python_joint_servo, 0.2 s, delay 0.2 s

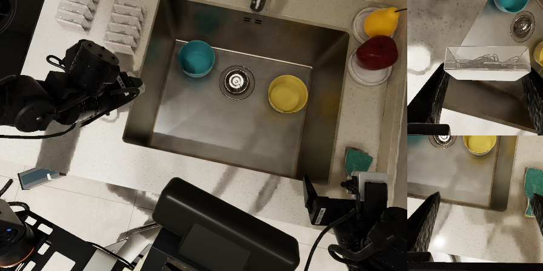R joints 33 76 -37 -21 -16 -6, 348 -179 353, 65 28 -71, 40 -92 0, 89. L joints -20 78 -42 -3 16 -61, 336 268 300, 47 -1 -88, 68 -63 37, 68. Camera 241 33 903, 14 7 -99, 45 -89 0
right.servo_j([0.584, 1.319, -0.643, -0.371, -0.271, -0.104])
right.gripper.move(0.089)
left.servo_j([-0.349, 1.367, -0.729, -0.047, 0.284, -1.073])
left.gripper.move(0.068)

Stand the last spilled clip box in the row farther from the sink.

left.servo_j([-0.063, 1.344, -0.602, -0.269, 0.118, -0.750])
left.gripper.move(0.054)
